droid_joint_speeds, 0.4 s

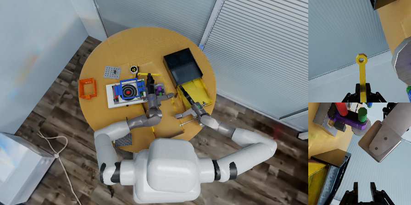R joints 43 66 -85 -113 -49 29 -9, 486 -135 150, 87 47 -11, -7 36 93, 25. L joints -40 22 77 -93 94 68 -44, 566 72 178, 99 11 0, -4 34 -94, 10. Camera 38 52 1227, 31 -1 -95, -2 -100 0

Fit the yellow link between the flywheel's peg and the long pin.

[0.00, 0.00, 0.00, 0.00, 0.00, 0.00, 0.00, 0.65, 0.36, -0.22, -0.31, 0.32, -0.11, -0.09, 0.56, 1.00]
